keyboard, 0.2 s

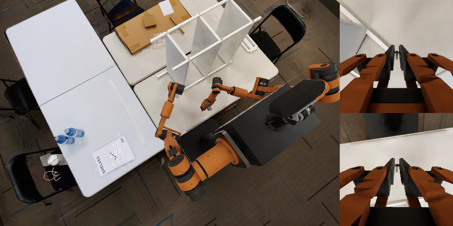R 265 1300 362, -6 99 -8, -91 -9 -40, 10. L 22 1301 455, 7 99 8, -25 10 -96, 10. Camera 1400, 0 97 25, 100 0 0

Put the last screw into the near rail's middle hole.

R> d15 r40 w32 k6 e8 j2 x6 L> d32 r41 i3 q4 l5 x6
